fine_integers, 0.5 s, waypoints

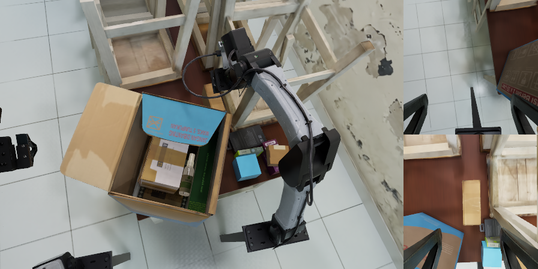R 472 -203 371, 41 4 -91, 9 -100 0, 68. L 275 349 492, 45 -2 -89, -1 -100 2, 98. Camera 30 25 1062, 36 -16 -92, -18 -98 11
47237,-20263,37132,-30437,-1353,-6640,6810,27456,34891,49249,30403,-103,7153,9820

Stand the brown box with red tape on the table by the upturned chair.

46171,-20005,39893,-30285,-1367,-7457,6812,27443,34886,49259,30400,-106,7155,9820
